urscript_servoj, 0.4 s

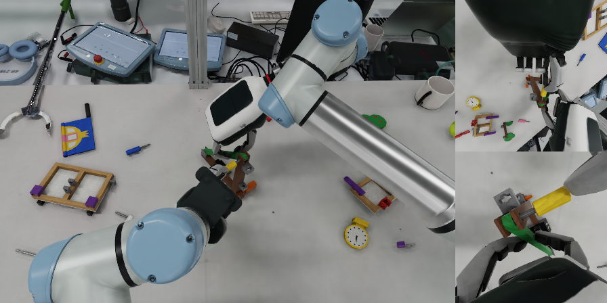R joints 57 -32 73 -188 -153 -128, 570 -73 160, -13 -4 -99, -15 99 -2, 12, tips 21 116 198, 29 140 202, 11 102 144, -14 105 142, -31 108 141. L joints -16 -136 -113 -75 278 105, 507 -47 210, 84 -52 -14, -10 11 -99, 0, tips -26 109 204, -29 124 204, -15 98 148, 10 103 143, 26 109 141. Camera 189 -13 804, 52 -6 -85, -5 -100 4
servoj([0.9970, -0.5608, 1.2758, -3.2802, -2.6645, -2.2388]) # right
rq_move(223) # right
set_thumb([0.021, 0.116, 0.198]) # right
set_index([0.029, 0.140, 0.202]) # right
set_middle([0.011, 0.102, 0.144]) # right
set_ring([-0.014, 0.105, 0.142]) # right
set_little([-0.031, 0.108, 0.141]) # right
servoj([-0.2790, -2.3762, -1.9759, -1.3144, 4.8487, 1.8296]) # left
rq_move(255) # left
set_thumb([-0.026, 0.109, 0.204]) # left
set_index([-0.029, 0.124, 0.204]) # left
set_middle([-0.015, 0.098, 0.148]) # left
set_ring([0.010, 0.103, 0.143]) # left
set_little([0.026, 0.109, 0.141]) # left

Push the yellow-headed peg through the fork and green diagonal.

rq_move(255) # right
set_thumb([0.021, 0.115, 0.199]) # right
servoj([-0.2751, -2.3595, -1.9703, -1.3366, 4.8522, 1.8263]) # left
rq_move(254) # left
set_little([0.026, 0.109, 0.140]) # left
